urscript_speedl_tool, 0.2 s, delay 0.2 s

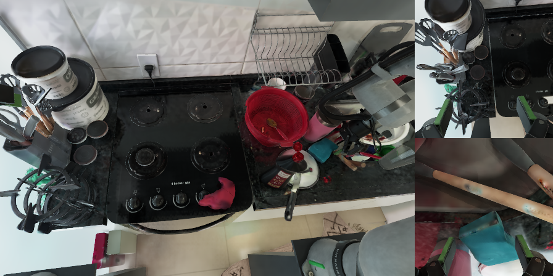R 547 766 397, -35 93 -9, 23 -1 -97, 85. L -375 322 239, -5 87 48, 100 1 7, 91. Camera 790, 4 88 48, 100 -5 0

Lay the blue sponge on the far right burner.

speedl(in_tool([0.000, 0.000, 0.000, 0.01, -0.01, 0.00]), a=5) # right
rq_move(14) # right
speedl(in_tool([0.000, 0.000, 0.000, 0.00, 0.00, 0.00]), a=5) # left
rq_move(0) # left
